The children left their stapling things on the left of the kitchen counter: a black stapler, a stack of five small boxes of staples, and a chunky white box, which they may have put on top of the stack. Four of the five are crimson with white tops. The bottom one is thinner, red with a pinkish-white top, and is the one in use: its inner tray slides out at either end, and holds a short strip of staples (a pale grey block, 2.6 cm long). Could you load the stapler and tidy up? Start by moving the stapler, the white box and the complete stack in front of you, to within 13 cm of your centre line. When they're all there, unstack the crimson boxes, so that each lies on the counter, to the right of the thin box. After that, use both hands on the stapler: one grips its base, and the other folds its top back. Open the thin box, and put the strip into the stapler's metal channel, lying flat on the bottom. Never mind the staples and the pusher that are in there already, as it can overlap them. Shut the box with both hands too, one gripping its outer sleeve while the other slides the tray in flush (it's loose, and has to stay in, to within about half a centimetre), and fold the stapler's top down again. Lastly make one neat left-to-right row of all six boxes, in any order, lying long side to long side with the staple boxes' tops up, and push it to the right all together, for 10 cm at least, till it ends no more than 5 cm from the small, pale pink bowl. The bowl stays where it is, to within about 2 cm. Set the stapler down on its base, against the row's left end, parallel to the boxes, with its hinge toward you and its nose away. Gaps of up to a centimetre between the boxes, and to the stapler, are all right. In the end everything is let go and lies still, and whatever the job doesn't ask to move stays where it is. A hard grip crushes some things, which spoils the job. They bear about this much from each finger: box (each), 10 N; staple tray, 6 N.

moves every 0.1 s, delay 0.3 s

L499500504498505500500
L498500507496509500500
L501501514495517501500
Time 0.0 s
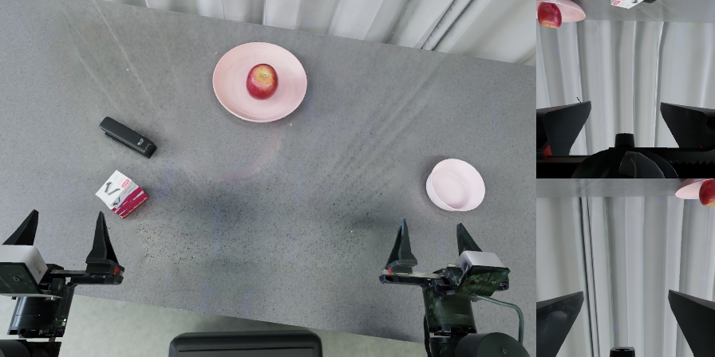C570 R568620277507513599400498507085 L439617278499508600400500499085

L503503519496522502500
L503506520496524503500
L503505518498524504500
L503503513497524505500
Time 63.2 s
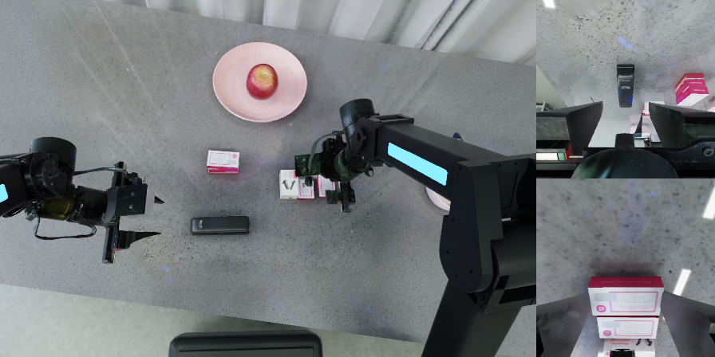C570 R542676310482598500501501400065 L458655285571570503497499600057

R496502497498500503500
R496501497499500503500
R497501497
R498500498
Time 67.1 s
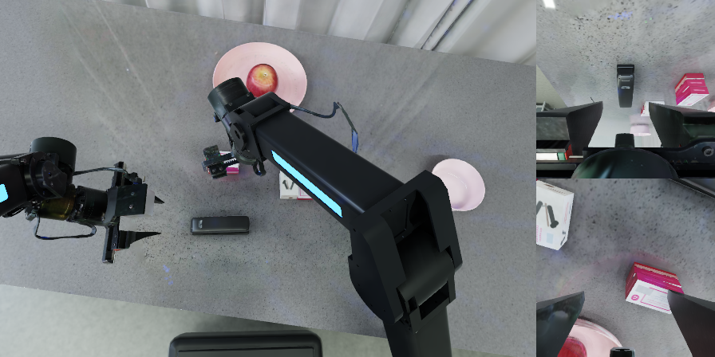C570 R495661318491598519405498468083 L458655285571570503497499600057

R494503505501517498500
R493503503501515497500
R495504502501510497500
R497504503501507497500
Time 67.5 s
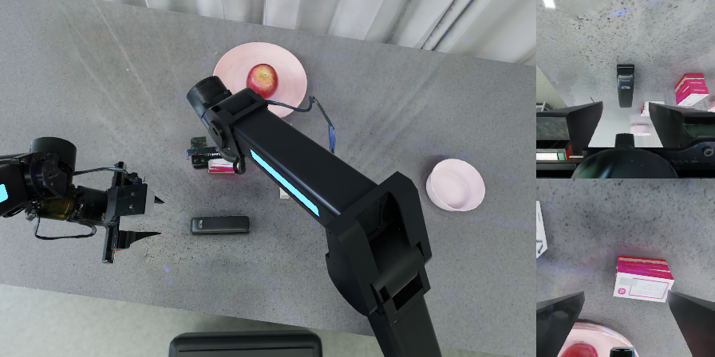C570 R490661320495598520401497490083 L458655285571570503497499600057

R497504504502505497500
R497504504502505497500
R496505503502505497500
R498504503502504497500
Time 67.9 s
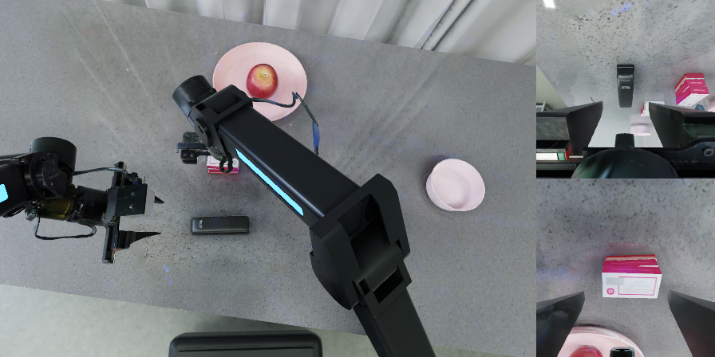C570 R487661320497598520400497501083 L458655285571570503497499600057

R501504503502502497500
R503503503502501497500
R504503503502501497500
R504503503502501497500
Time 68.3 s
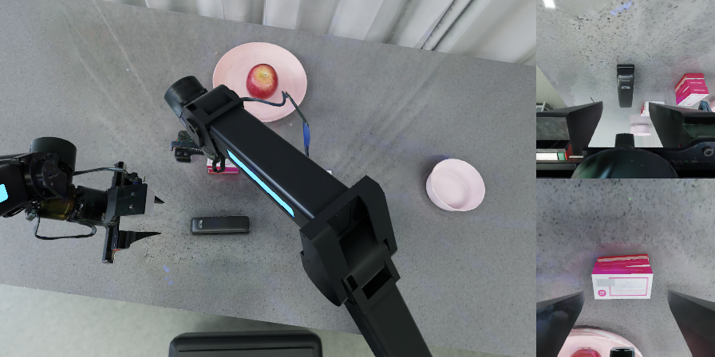C570 R484662321498598520400497504083 L458655285571570503497499600057

R504503503502501497500
R502502502
hold
hold
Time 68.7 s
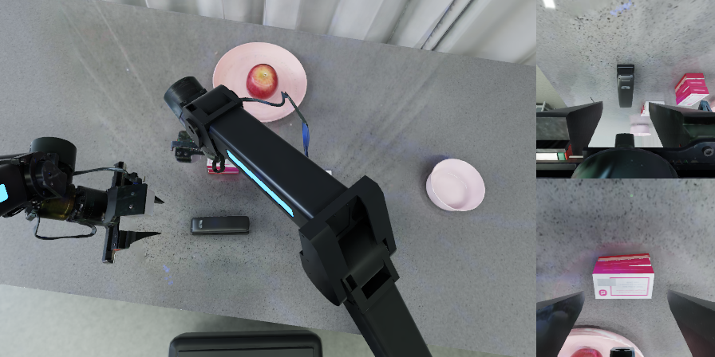C570 R485662321500598520400499505083 L458655285571570503497499600057

hold
hold
R500508502
R500516503
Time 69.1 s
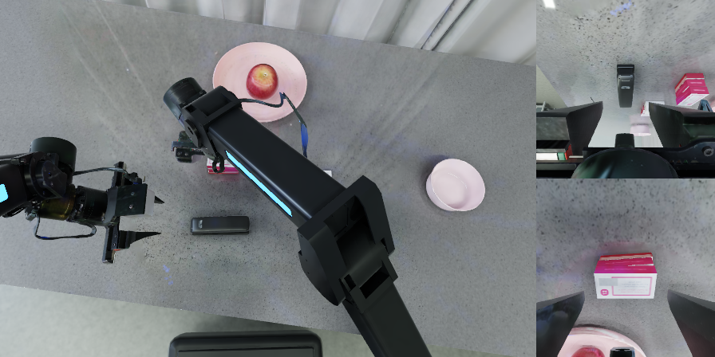C570 R485662321501598521400500505083 L458655285571570503497499600057

R501518504500501500495
R501517504500501500495
R501509503501500500495
R501503502501500500494
R501500502500500500494
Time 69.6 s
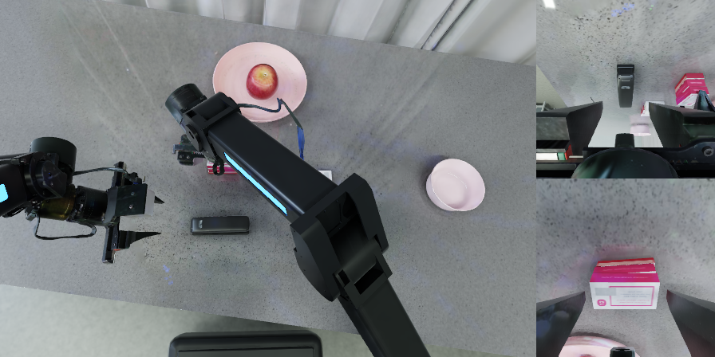C570 R485668322501598521400500506080 L458655285571570503497499600057

R500499501500500501494
R500499501500500501494
R501500500500500500494
R500498501500500501494
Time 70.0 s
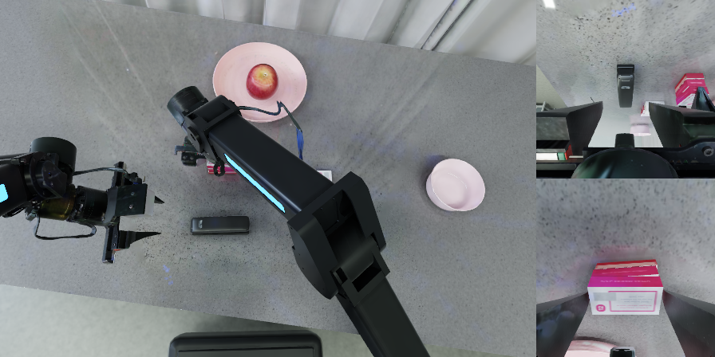C570 R485669322502598521400500506072 L458655285571570503497499600057

R500498501500500501495
hold
hold
hold
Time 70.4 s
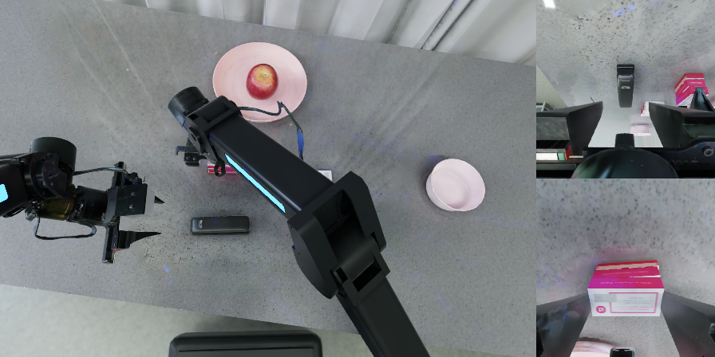C570 R486670322502598521400500506065 L458655285571570503497499600057

R499493500500499500507
R499488500
R500485499
R500485499
R500491498
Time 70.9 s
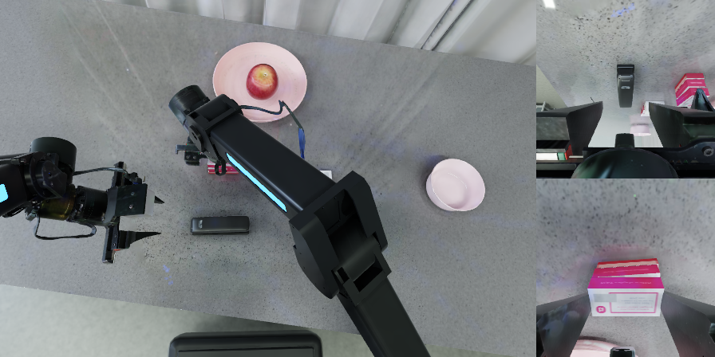C570 R486669323501598521400500506065 L458655285571570503497499600057

R500497498
hold
hold
hold
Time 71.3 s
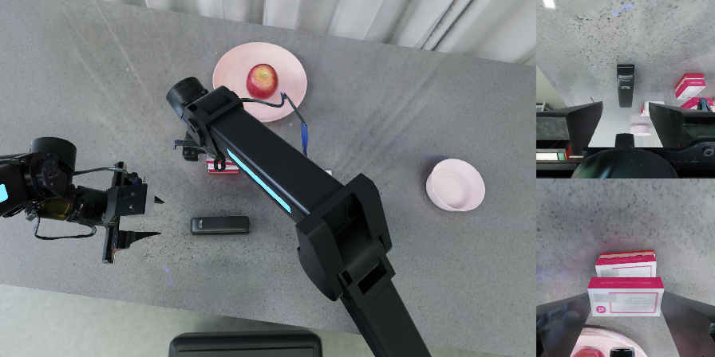C570 R486664323501598521400500506065 L458655285571570503497499600057

R507499498500495500500
R514499497500490500500
R521497500501485500500
R526497502501481500500
R527498501501478500500
R526498500501477501500
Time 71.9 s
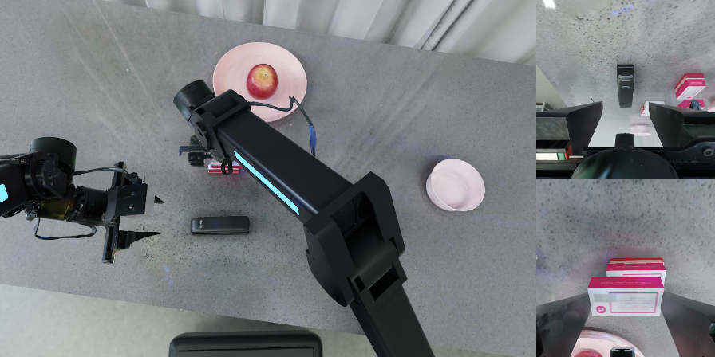C570 R489664320500598520400501497065 L458655285571570503497499600057

R524499499501477501500
R523499500501477501500
R523499500501476501500
R523499499501476501500
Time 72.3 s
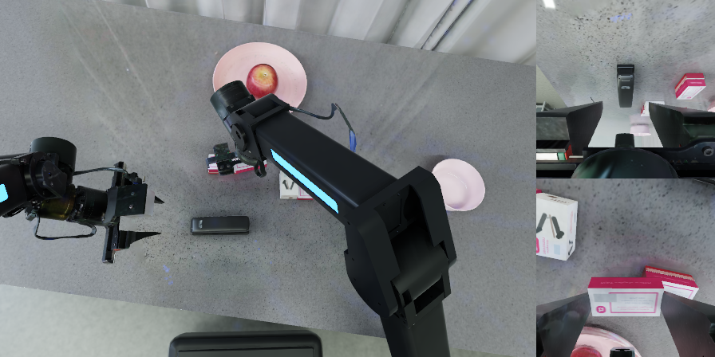C570 R501663319495598519404501472065 L458655285571570503497499600057

R522499499501476501500
R520499499501477501500
R525501498501477501500
R531502497500477502500
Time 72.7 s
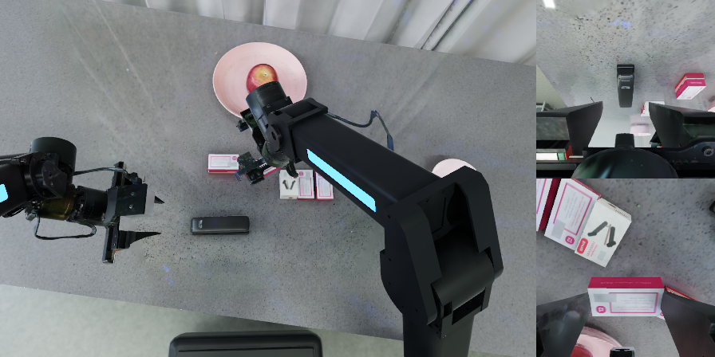C570 R511663317490598517416501446065 L458655285571570503497499600057

R522501498500484502500
R522501498501484502500
R524502496501480502500
R530505496500478502500
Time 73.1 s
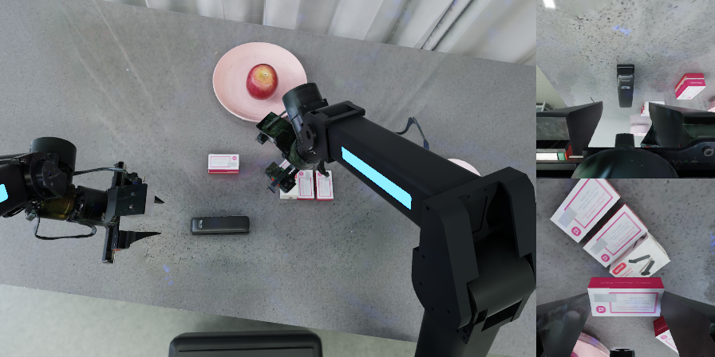C570 R522664315486598513433500426065 L458655285571570503497499600057

R531506497500477501500
R527506496500476502500
R525507494499476502500
R526508493499476502500
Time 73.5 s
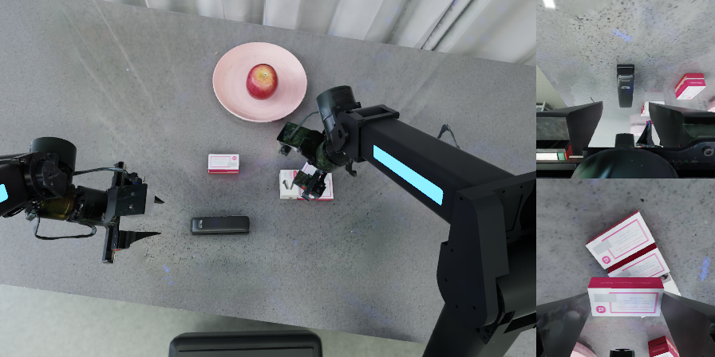C570 R534666314484598510451501413065 L458655285571570503497499600057

R524509493499477502500
R514507494498484502500
R509508494498486502500
R506509495499485503500
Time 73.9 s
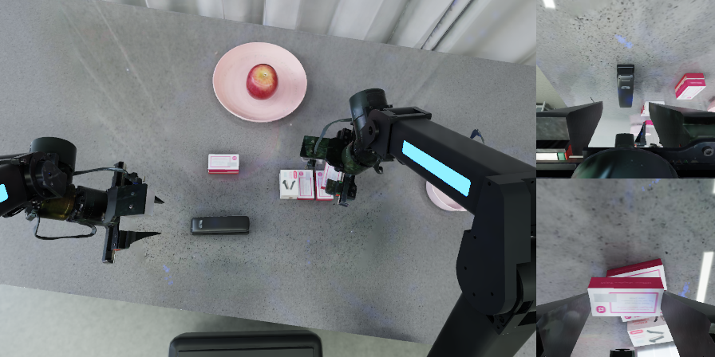C570 R545668312482598505478501402065 L458655285571570503497499600057

R507508495499487503500
R503509496499493503500
R498509496498497503500
R496510496498499503500
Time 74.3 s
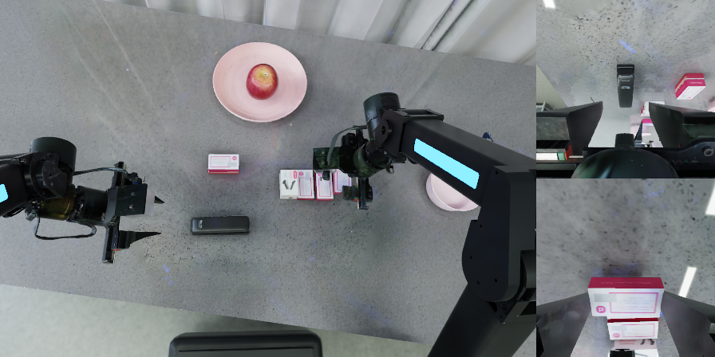C570 R551671311482598502496501400065 L458655285571570503497499600057

R496509497
R497509498
R497510497
R497507497
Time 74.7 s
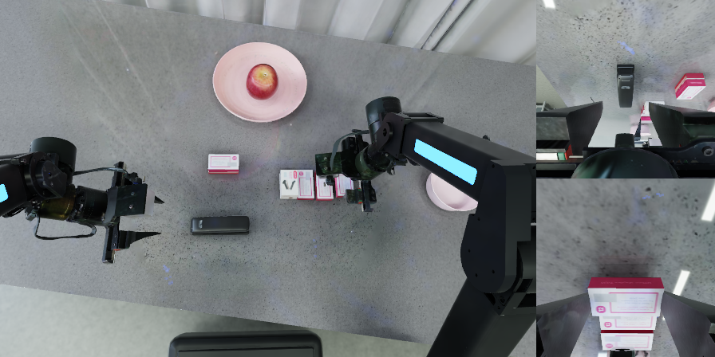C570 R552674310481598500501500400065 L458655285571570503497499600057

R496504497
R496502497
R496502497
R497502497
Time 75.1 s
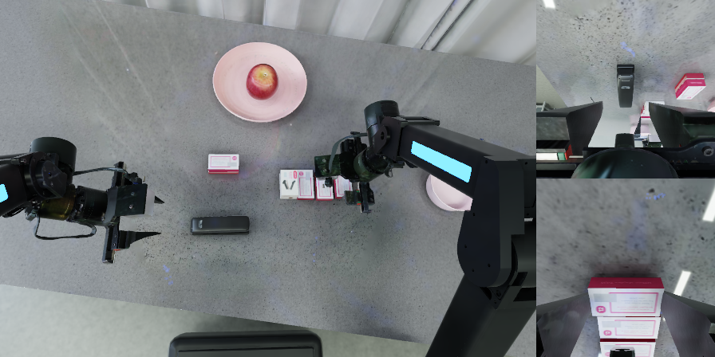C570 R552676310481598501501501400065 L458655285571570503497499600057

R496502497
R497501498
R499501498
hold
hold
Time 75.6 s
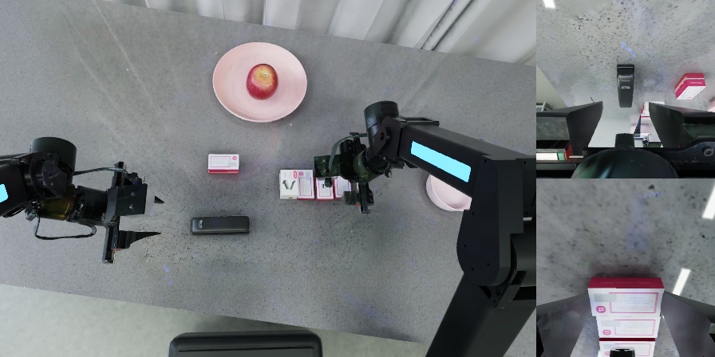C570 R552676310480598500501500400065 L458655285571570503497499600057

hold
hold
R500500500500500500514
R500500500500500500512
R500500500500500500507
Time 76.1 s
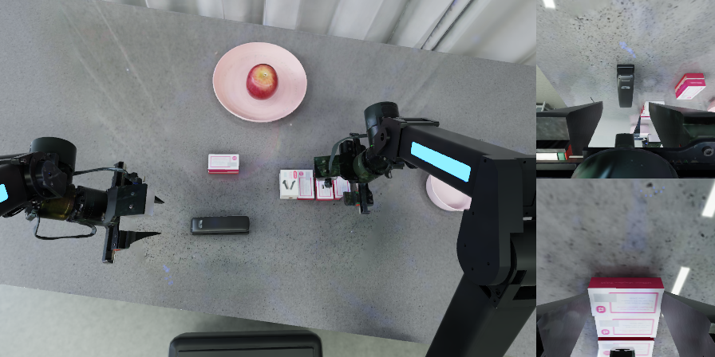C570 R551677310479598500501500400065 L458655285571570503497499600057

hold
hold
hold
R498487500
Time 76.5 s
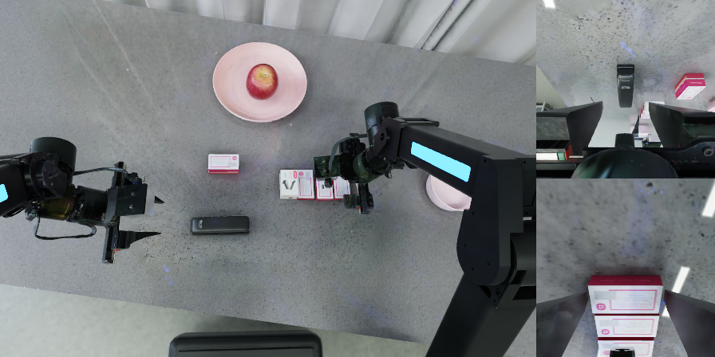C570 R551677310479598500501500400077 L458655285571570503497499600057

R497474500
R487474503500508500500
R479483504501516500500
R472492502500520500500
R472493505500522500500
R472493507501523499500
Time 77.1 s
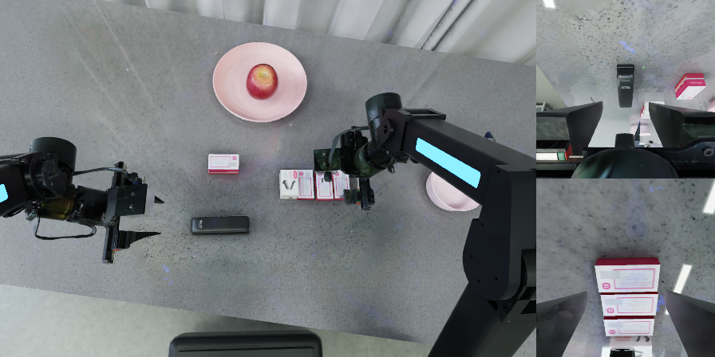C570 R548670310479598501496500400077 L458655285571570503497499600057

R472492508501524499500
R470492509502524499500
R469492510502524499500
R467493509502524499500
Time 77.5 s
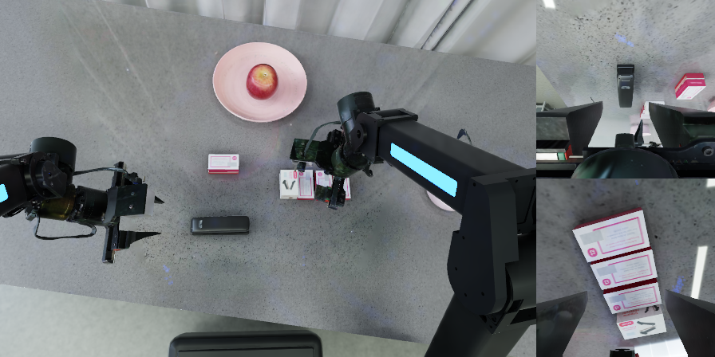C570 R537668311479598504471497404077 L458655285571570503497499600057

R466495509502524500500
R465498508501524500500
R465498510502524499500
R470498508502524499500
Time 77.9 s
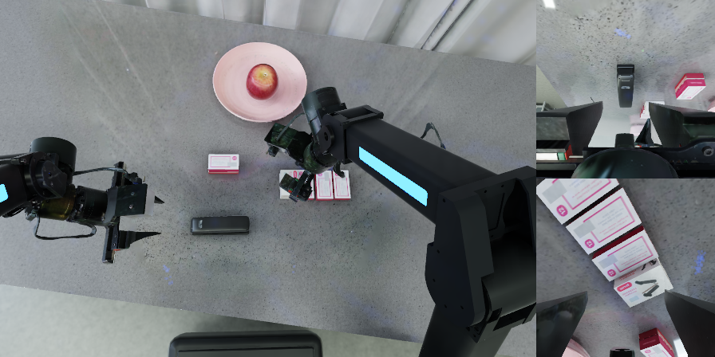C570 R524666313482598510446498416077 L458655285571570503497499600057

R476498507501524499500
R479499507501524499507
R478500507502524499507
R476500506502523499500
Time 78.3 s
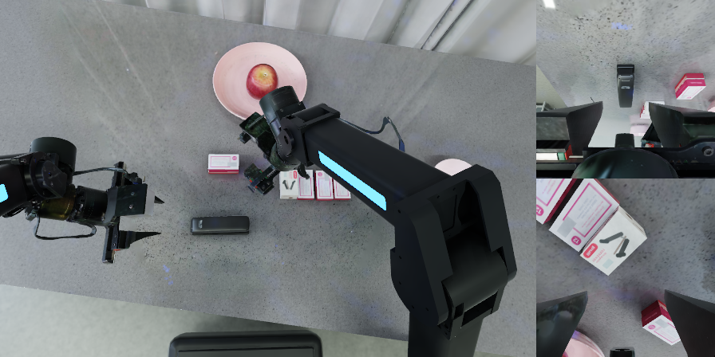C570 R511665316485598514426498433077 L458655285571570503497499600057

R476499507502523499500
R476499507502524499500
R478500507502523499500
R487501505501516498500
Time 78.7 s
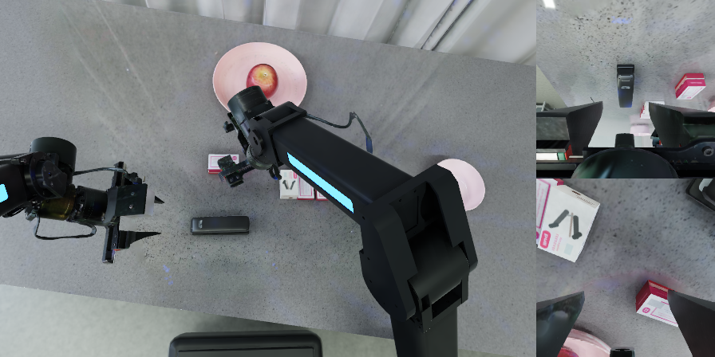C570 R501666317489598517410498456083 L458655285571570503497499600057

R491500505501513498500
R491500506502513498500
R489500505503512498500
R491500504503510498500
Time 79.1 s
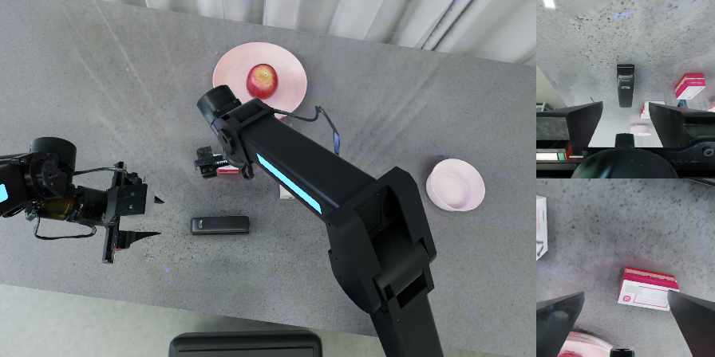C570 R493666319493598518403498477083 L458655285571570503497499600057

R495499505502508498500
R496499506502507498500
R496500505503507498500
R495500504503507498500
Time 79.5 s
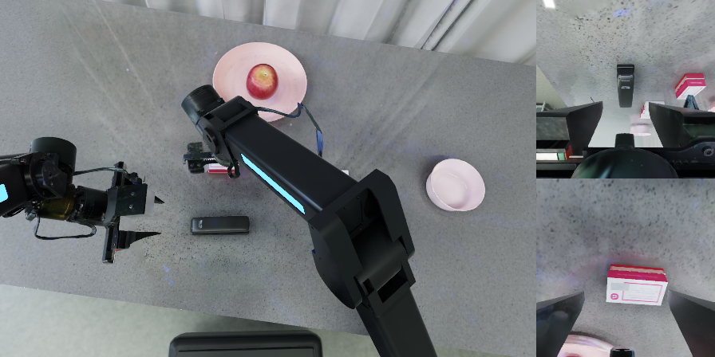C570 R488666319496598519401498488083 L458655285571570503497499600057

R494500505503507498500
R497499506503505498500
R501499505503503498500
R503499504503502498500
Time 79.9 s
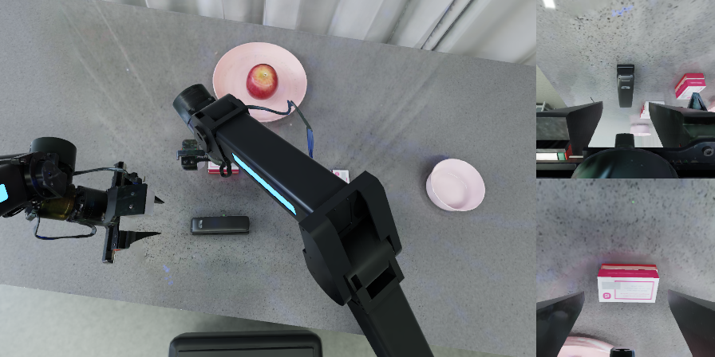C570 R486667320497598519400498495083 L458655285571570503497499600057

R502499505503501498500
R502498505503501498500
R502498506503501498500
R501499503
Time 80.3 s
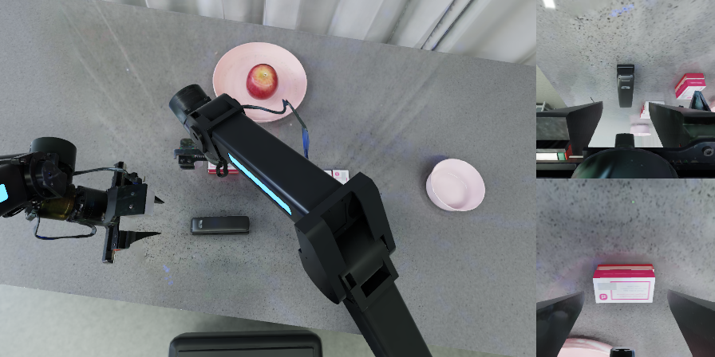C570 R485667320498598519400498498083 L458655285571570503497499600057

hold
hold
hold
hold
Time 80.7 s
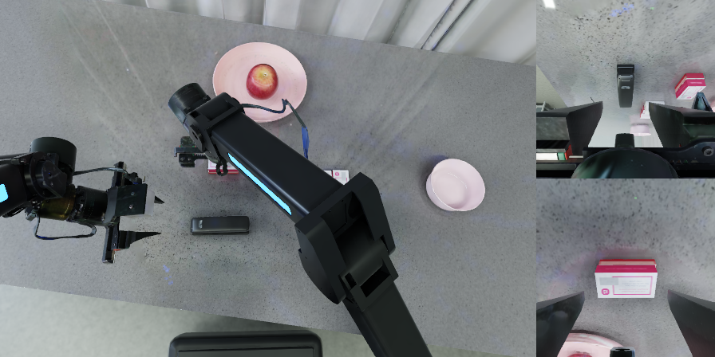C570 R485666321499598521400500498083 L458655285571570503497499600057

hold
R500508502
R500517503
R500519503500500500495
R501516504500500501495
R500508503501500501494
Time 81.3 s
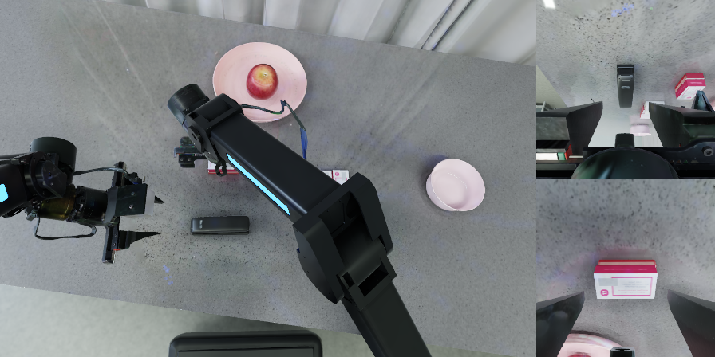C570 R485668321500598521400500499083 L458655285571570503497499600057

R500503502500500501494
R500501501500499500494
R500500500500499500494
R500500500500499500494
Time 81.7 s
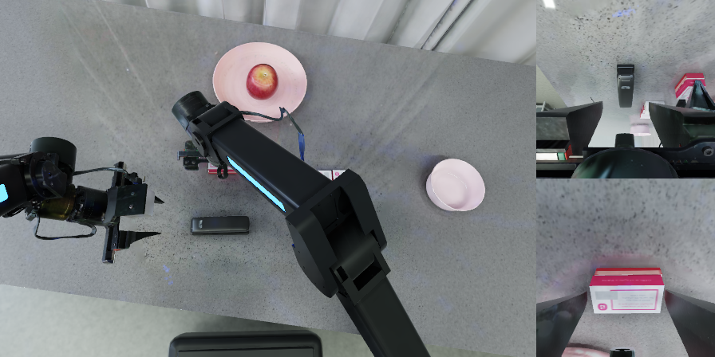C570 R485673322500598521400500499075 L458655285571570503497499600057

R500500500500499500494
R500500500500500500494
R500500500500500500495
hold
